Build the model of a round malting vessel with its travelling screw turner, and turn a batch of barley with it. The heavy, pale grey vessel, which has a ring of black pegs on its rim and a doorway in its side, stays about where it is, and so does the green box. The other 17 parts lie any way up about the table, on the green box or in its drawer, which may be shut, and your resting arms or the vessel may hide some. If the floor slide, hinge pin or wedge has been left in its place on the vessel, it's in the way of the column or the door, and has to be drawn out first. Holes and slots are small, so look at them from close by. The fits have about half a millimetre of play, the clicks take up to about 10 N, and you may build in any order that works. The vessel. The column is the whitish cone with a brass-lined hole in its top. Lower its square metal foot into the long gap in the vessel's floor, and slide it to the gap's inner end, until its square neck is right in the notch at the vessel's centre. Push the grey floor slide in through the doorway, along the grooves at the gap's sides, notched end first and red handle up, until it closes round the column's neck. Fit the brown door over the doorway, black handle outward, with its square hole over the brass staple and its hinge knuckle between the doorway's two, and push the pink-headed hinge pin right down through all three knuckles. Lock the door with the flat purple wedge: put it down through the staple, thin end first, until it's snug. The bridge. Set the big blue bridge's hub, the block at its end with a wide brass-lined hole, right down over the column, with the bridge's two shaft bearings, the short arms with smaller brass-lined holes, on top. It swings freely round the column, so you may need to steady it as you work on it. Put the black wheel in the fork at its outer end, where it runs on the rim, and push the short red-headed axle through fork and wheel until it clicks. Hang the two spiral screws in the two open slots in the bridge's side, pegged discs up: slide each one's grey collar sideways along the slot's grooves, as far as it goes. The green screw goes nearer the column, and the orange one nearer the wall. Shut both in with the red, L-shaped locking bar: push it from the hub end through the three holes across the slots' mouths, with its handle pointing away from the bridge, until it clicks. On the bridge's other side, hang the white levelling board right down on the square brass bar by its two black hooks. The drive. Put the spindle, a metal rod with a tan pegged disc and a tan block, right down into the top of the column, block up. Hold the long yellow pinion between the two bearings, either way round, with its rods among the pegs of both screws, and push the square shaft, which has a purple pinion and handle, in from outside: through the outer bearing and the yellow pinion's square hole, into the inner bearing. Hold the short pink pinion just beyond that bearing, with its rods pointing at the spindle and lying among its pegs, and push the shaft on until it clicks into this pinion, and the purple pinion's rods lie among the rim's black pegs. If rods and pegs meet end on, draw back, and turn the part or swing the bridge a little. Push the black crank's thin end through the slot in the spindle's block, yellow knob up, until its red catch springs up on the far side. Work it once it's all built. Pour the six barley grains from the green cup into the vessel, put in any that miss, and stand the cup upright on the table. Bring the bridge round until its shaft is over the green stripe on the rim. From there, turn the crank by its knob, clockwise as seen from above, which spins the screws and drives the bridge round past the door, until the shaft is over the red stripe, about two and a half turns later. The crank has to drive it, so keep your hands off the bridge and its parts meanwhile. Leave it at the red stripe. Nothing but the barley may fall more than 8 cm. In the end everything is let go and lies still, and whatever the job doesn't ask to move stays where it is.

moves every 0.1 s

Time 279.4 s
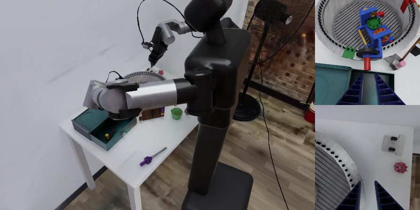C544 R490727577468591526556497583026e572650574 L452725488534571562587500451023e463638402

R500514527501507503506
R502518531501508503500
R502512519501506502500
R501515516501505502500e503512497
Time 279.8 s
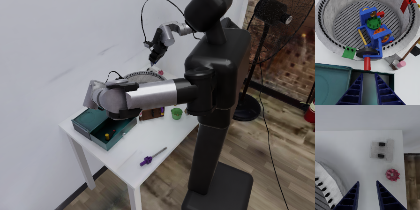C544 R491732588466589532565497576031e574652573 L452725488534571562587500451023e463638402

R500522520500505503500
R503526523500507502500
R501516515501505502500
R500515509500503501500
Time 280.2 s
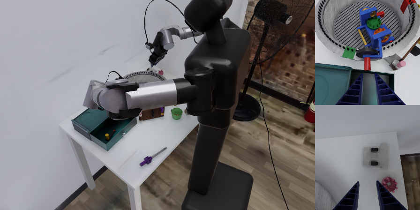C544 R491740596466587535570499571031e575657572 L452725488534571562587500451023e463638402

R501517509500502501500
R502517508500503501500
R502514506
R500511504
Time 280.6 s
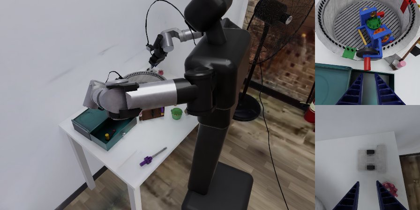C544 R491745599466587536572499569031e574659571 L452725488534571562587500451023e463638402

R500509504500501500500
R500508502
R500507501500501501500
R501507502
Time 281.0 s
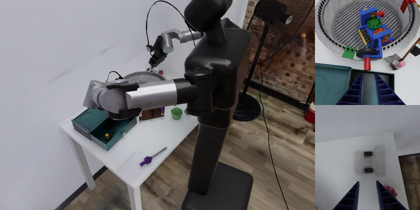C544 R491748601466586538573500568031e574661570 L452725488534571562587500451023e463638402

R501507501500501500500
R500507501
R499505500
R499502500
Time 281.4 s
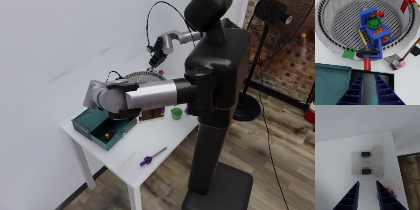C544 R492749603466586538574499567031e574662570 L452725488534571562587500451023e463638402

R499501498
R498501497
R498501497
R499500498
hold
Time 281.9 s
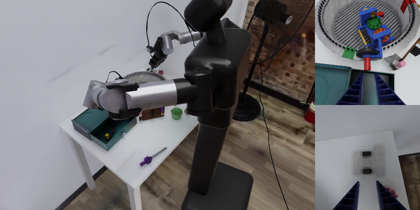C544 R492750602466586538574500567031e573662569 L452725488534571562587500451023e463638402

hold
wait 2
R497507503499501500500
R495513505
R497513504498501500500
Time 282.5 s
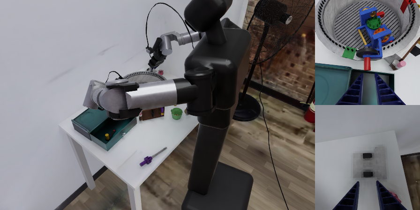C544 R490753603466587537574501567031e571663568 L452725488534571562587500451023e463638402

R498510504
R497508505
R497508502
R498507502
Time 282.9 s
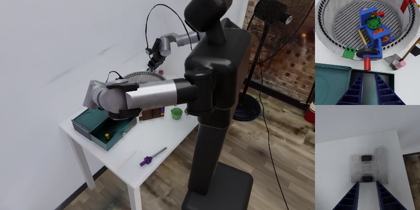C544 R489756605466587536575501566031e569665567 L452725488534571562587500451023e463638402

R498506502
R498505502
R498505501
R498506501
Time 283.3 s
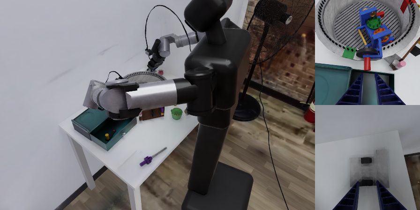C544 R489758606466587536575501566031e567666566 L452725488534571562587500451023e463638402

R499504500
hold
hold
R500501500500500500469
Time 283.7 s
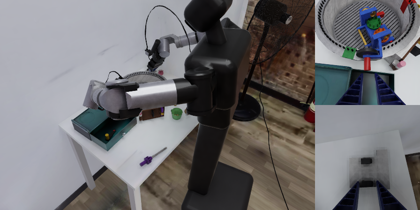C544 R488759606466587536575501566025e567666566 L452725488534571562587500451023e463638402

R500501500500500500469
R500500500500500500483
R500500499500500500483
R500500499500500500483
hold
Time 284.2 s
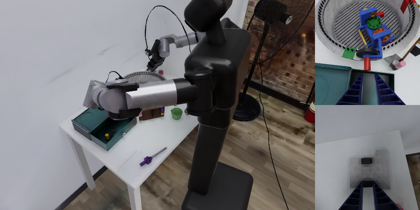C544 R488759606466587536575501566018e567666566 L452725488534571562587500451023e463638402

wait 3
R500489500 L501497503499494495500
R500477501 L503493506498488490500
R499466503 L503493506498488489500
R497462501 L503493505498489489500
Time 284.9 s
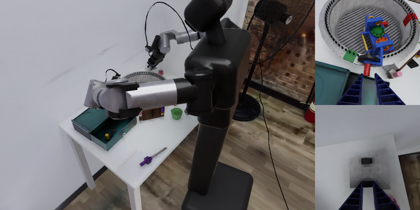C544 R489750605467587536575501566018e570662569 L453722491534568565593487465023e463637402

R496471500 L501496503498493493500
R497472500 L501496503498493493500
R499466501 L502495504498491490500
R497467503 L502496503498492492500
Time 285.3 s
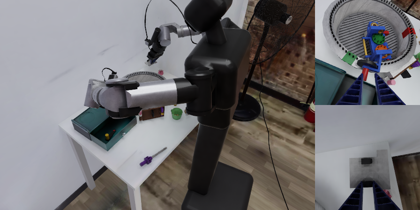C544 R489738606467587536575501566018e572656572 L454719493534565568594475477023e463637402

R496468498 L502496503498492493500
R498466494500499500490 L503495504498491491500
R496467496e504491503 L502496503498493492500
R494477485500497501490e503498501 L501497503498493492500
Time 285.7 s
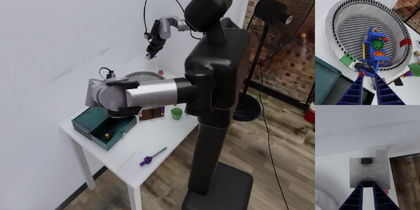C544 R488726603466587536574501567018e573651573 L455717494534563570592463488023e463636402

R493484473500496501490 L502496504498492491500
R492485468500495501490 L502496504498493492500
R491486468500495502490 L503495504498493492500
R491488467500495503490 L502495504497492491500
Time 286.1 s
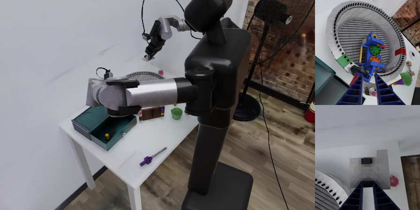C544 R485721590463587533570502572018e573651573 L455714496534561572587451500023e463635402

R492490466500495502490 L502496503497492491500
R495495480500497501490 L501498502499496495500e501504497
R494496478499497502490 L501498502499496495500e501505497
R493495471499497504490 L501496504498493492500
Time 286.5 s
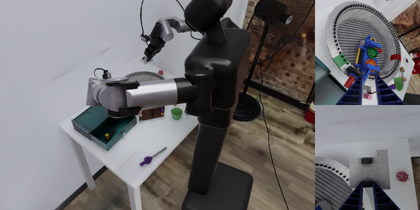C544 R482718579458585531566505575018e572652573 L456713497534559573582443508023e463635402

R492495463498496504490 L501495504498492491500
R497498478499497502490 L501497502499496495500
R496497479499498503490e499510497 L501498501498496495500
R494496471498498505490e499513495 L501496503498493492500
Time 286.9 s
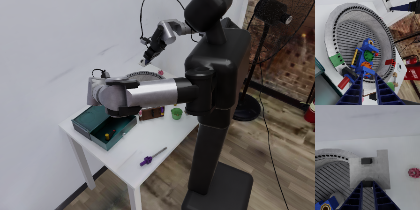C544 R480717568453584528563510577018e571655572 L457710499534557574574435516023e463635402

R492496462497497506490 L502496504498492491500
R496497479498498503490 L501499501498496495500
R496498478498499504490 L501498502498496495500
R494497471497500506490 L501496503498494492500
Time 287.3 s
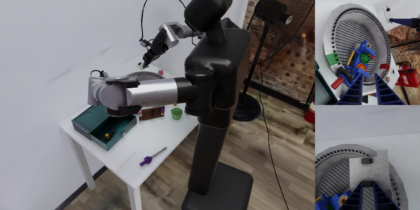C544 R477715557447581525561517577018e570658571 L457709500533556576566428524023e463634402

R493498462496498506490 L502496504498493491500
R496499479498498504490 L502498502498496494500
R497500478497499504490
R494499471496501507490 Le500505497
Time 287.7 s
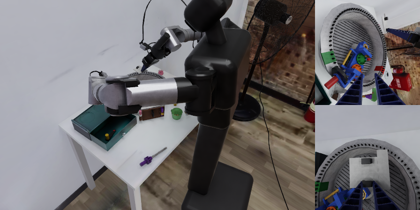C544 R474714546440577521559525577018e569663568 L458708501534555576560425528023e463634402

R493499462494500508490e497523487 L500502499e501506497
R498500477497500504490e499516491
R497499479496501505490
R493499471495502508490
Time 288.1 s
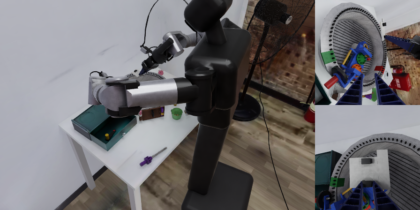C544 R472713535433572518557536574018e568670564 L458708501534555576559425528023e463635401

R494501462493501508490
R498501477496500504490
R497502478496502505490
R494501471494504508490
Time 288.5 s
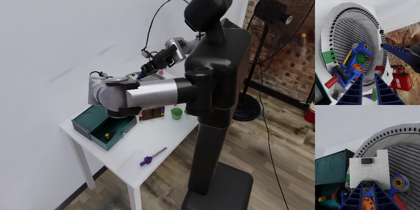C544 R469713524426566515556547569018e567677558 L458708501534555576559425528023e463635401

R496504466493502507490
R497502479496501505490e503518483
R498503483496502504490e504516484
R498503484496503504490
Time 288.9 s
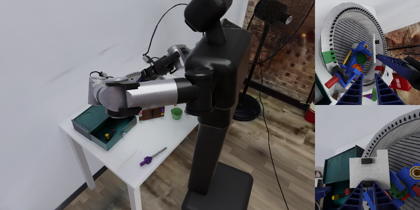C544 R467714515421560514554556563018e568684551 L458708501534555576559425528023e463635401

R498504484497501503490
R498503488497501502490
R499502491497501502490
R499502492498501502490
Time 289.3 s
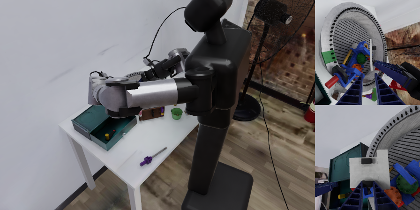C544 R466714511419557513553560560018e568687548 L458708501534555576559425528023e463635401

R499503493
R499503493499501501490
R499502494498501502490
R500502493
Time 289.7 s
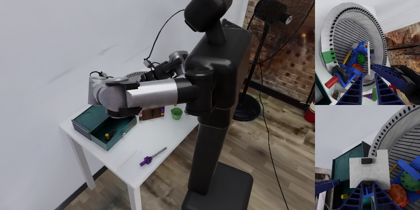C544 R466715508418556513552563558018e569689545 L458708501534555576559425528023e463635401

R500502495
R500501498
hold
Re503503497
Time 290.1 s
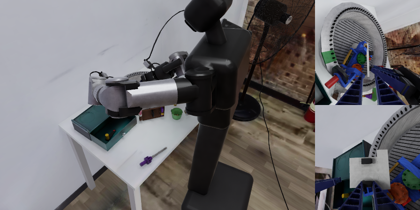C544 R466715507418556513552563558018e569689545 L458708501534555576559425528023e463635401

Re503503497
hold
hold
hold
L502505507
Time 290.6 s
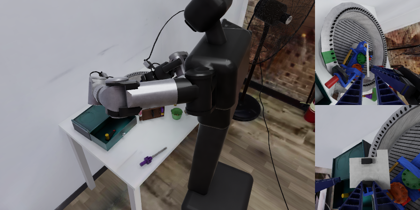C544 R466715507418556513552563558018e569690544 L458708501534555576559425528023e463635401

L504509512
L506508512
L504506509
L503506508
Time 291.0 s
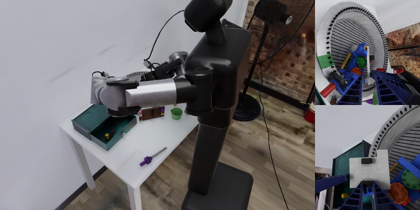C544 R466715508418556513552563558018e569690544 L459711505534555576559425528023e463637405

L503505507
L502504506
L502504506
L503504506
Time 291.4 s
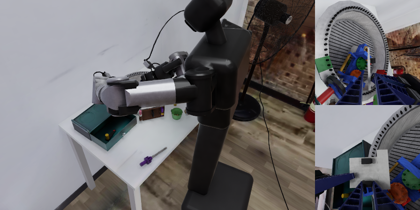C544 R466715507418556513552563558018e569690544 L460713507534555576559425528023e463639407

L503503506
L503503505
L502502503
L501501502
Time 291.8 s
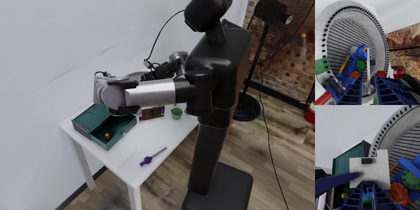C544 R466715507418556513552563558018e569690544 L461714509534555576559425528023e463639408

hold
L501501501500500500478
L501501501500500500478
L501500501500500500491
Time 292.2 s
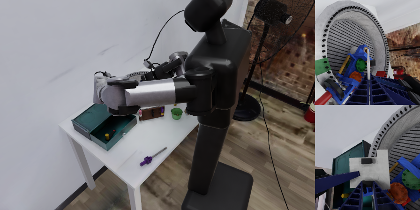C544 R466715508418556513552563558019e569690544 L461714509534555576559425528004e463639408

hold
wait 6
R500500499500500501514
R500500499500500501512
R500501499500500500509
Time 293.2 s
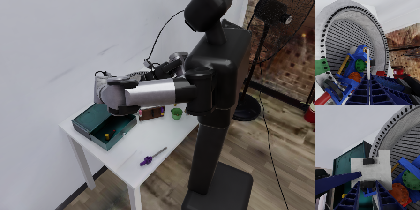C544 R466715507418555513551563558029e570690544 L461714509534555576559425528004e463639408

hold
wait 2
R508495499
R517489498
R520486498
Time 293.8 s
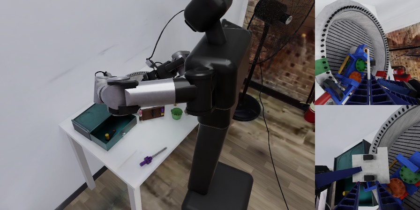C544 R470712507418555513552563558029e571690544 L461714509534555576559425528004e463639408

R520487498
R511492499
R503497500
hold
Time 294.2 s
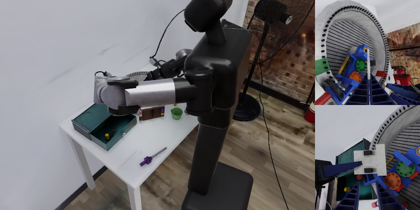C544 R474710506418555513552563558029e572690544 L461714509534555576559425528004e463639408

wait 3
R509505505493504502500 L499501501505497506497
R517509509487507504500 L499501502511495511497
R521513511485508504500 L503501502512495512497
R520512510485508505500 L503500503512494513497
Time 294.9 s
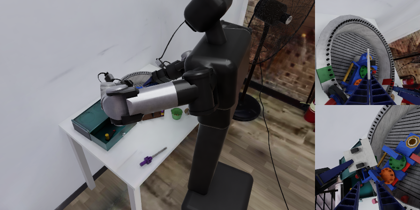C544 R480713509415552511552576540029e588690545 L459714510519548586570432523004e464644398

R521513510485508505500 L503499503511494514497
R521513510485507504500 L503500503510493514497
R521513511485507504500 L502499503508492514497
R521512512485508504500e547490485 L502500503507491514497
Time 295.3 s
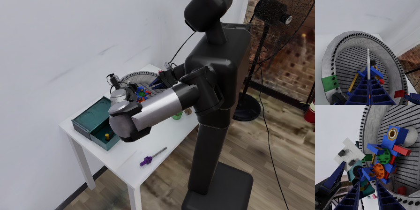C544 R488717512412547508548586516029e607686543 L459715511499538593581446523004e469654389

R522514512485508504500e545490480 L501499503504490516497
R521514512485509504500 L503500504502490515497
R513510508492505501500 L503498505499491515497
R504505504 L503500504496490514497
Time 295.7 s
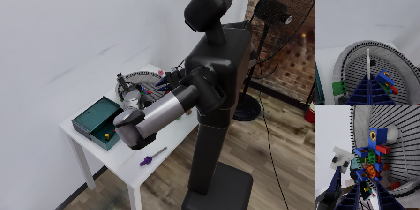C544 R495722515411545509545589499029e620683537 L458715511478534591586463534004e473661386

L504500505492491513497
L505501505489493512497
L504500505486495510497
L504501505484497508497e489490531
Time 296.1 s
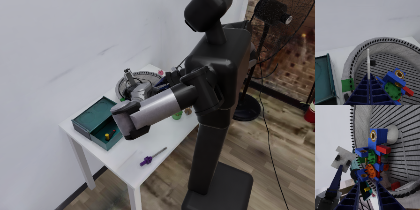C544 R495722516411545509545589498029e620683537 L457717512460543581585485550004e469659396

L503499506482500506497e489485531
L502499505482501503497
L500497506483504503497
L500499505482506501497
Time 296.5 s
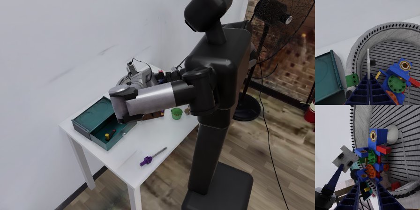C544 R495722516411545509545589498029e620683537 L458718513460564565587505549004e464649410

L498498504483507500497
L498497504484509500497
L498499504484510498497
L498499504485511497497
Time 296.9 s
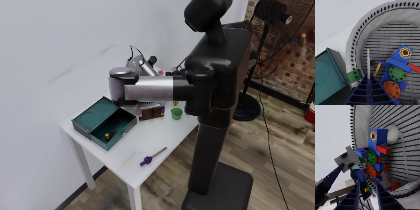C544 R495722516411545509545589498029e620683537 L459719514470580552593513533004e463637420

L497499504487512497497
L497500503487512496497
L497500503488513495497
L497499503489514495497
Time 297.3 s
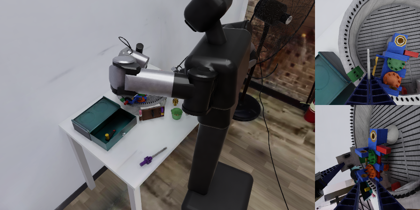C544 R495722516411545509545589498029e620683537 L459719514486591540599510511004e465632427

L497500503490514494497
L498499504491514494497e506510519
L497509503493510495497
L499518503495506496497
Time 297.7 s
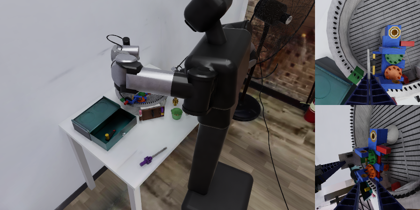C544 R495722516411545509545589498029e620683537 L459722515500596530600503492004e467635434

L500519500496504498497
L500514500498502499497
L501512500
L501511500
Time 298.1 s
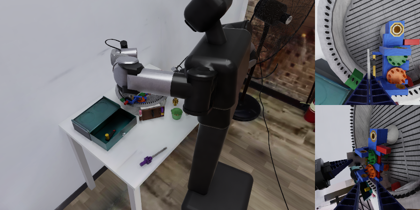C544 R495722516411545509545589498029e620683537 L458727515502596527599501490004e468639437

L501509500
L500507499
L501507500
L501507500
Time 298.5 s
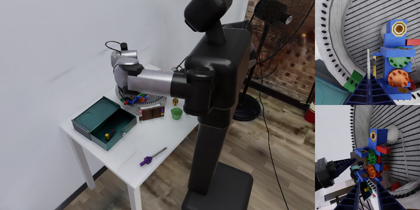C544 R495722516411545509545589498029e620683537 L458730515502596527599501490004e469641438

L501507500
L500505500
L501503500
hold
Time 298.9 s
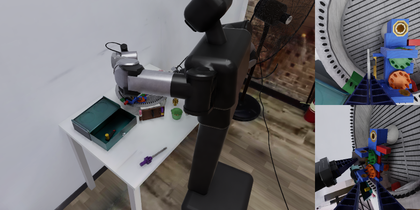C544 R495722516411545509545589498029e620683537 L458732515502596527599501490004e469642438

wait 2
L503501499500500500497
L505500498500499499497
L503500498
hold
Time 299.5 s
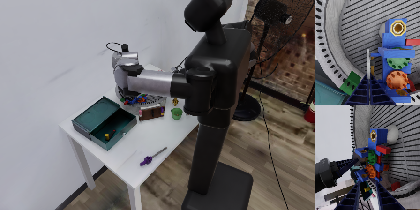C544 R495722516411545509545589498029e620683537 L460732515502596527600501490004e469642437

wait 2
L501500499
L502500499
L502500499
L502500499499499500497
